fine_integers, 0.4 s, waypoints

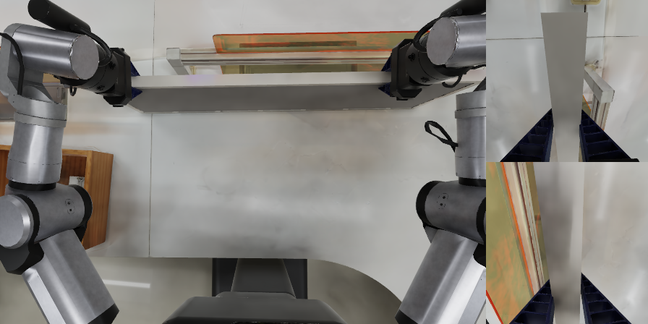R 544 -309 288, 12 1 -99, -99 -1 -12, 31. L 539 292 295, 13 -6 -99, 99 2 13, 31. Camera 304 3 1011, 6 4 -100, 0 -100 -4
54413,-30905,28794,-21604,21434,-1207,3124,53883,29152,29460,21103,21411,795,3120

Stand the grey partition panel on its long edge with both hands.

54514,-30921,28894,-21630,21448,-1152,7125,53897,29209,29472,21107,21418,810,7124
